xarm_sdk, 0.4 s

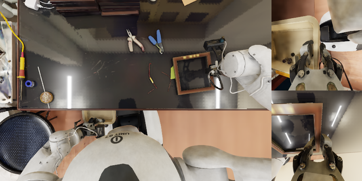R 303 -446 26, 3 -14 -99, 2 -99 14, 18. L 97 137 -155, 13 -63 -77, -97 8 -23, 20. Camera 267 -55 656, -1 -4 -100, -13 -99 4
right.set_servo_cartesian([303.4, -446.1, 26.0, 171.7, -1.5, 1.5])
right.set_gripper_position(126)
left.set_servo_cartesian([97.5, 136.6, -155.4, -163.0, -36.8, -105.1])
left.set_gripper_position(140)

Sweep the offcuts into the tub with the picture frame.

right.set_servo_cartesian([301.3, -392.3, 25.9, 170.7, -1.6, 2.1])
right.set_gripper_position(0)
left.set_servo_cartesian([97.3, 136.8, -155.7, -163.0, -36.7, -105.2])
left.set_gripper_position(0)
